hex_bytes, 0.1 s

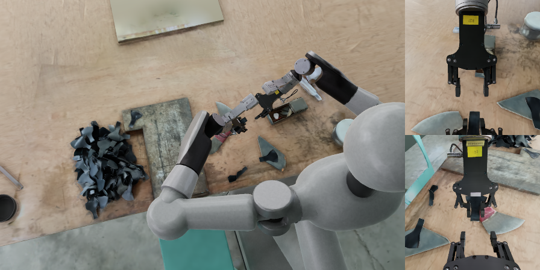R 213 1262 487, -66 60 -44, -55 0 83, 47. L 157 1280 447, 51 79 35, 56 0 -83, 23. Camera 1379, 0 96 29, 100 0 0

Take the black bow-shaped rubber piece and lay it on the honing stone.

80A8008277FB7FA7FD579800800800800800800FFF
